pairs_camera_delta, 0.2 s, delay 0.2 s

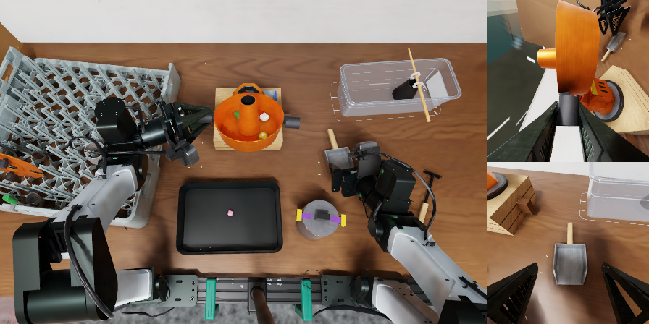R 276 5 760, -15 -52 84, 98 -18 6, 89. L -81 -101 633, 92 -33 19, 5 60 80, 24. Camera 789, 0 -33 -94

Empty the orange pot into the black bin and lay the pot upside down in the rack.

R: position x=+0 y=+0 z=+0 rotation rx=+0.0 ry=-0.1 rz=+0.1 grip=+1 | L: position x=+2 y=+79 z=-15 rotation rx=-9.5 ry=+3.2 rz=+1.1 grip=-24
